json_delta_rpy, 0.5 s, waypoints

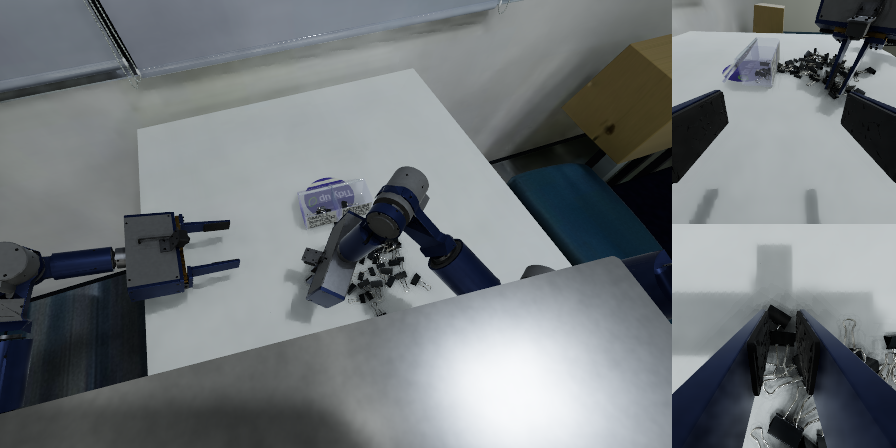R 378 -36 19, 21 31 -93, 85 -53 1, 18. L 464 124 85, 11 -93 -35, -99 -12 0, 86. Base. Head -14 58. Camera 117 -14 655, 51 -13 -85, -24 -97 0

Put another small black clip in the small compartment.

{"right": {"position": {"x": 12.9, "y": -4.7, "z": 31.7}, "rotation": {"roll": -0.3, "pitch": 0.4, "yaw": -0.3}, "grip": 0.10}, "left": {"position": {"x": 0.1, "y": 0.2, "z": -0.2}, "rotation": {"roll": 0.0, "pitch": 0.0, "yaw": 0.1}}, "base": {"forward": 0.0, "left": 0.1, "turn_left": 0.0}, "head": {"pan": 0.1, "tilt": -0.1}}
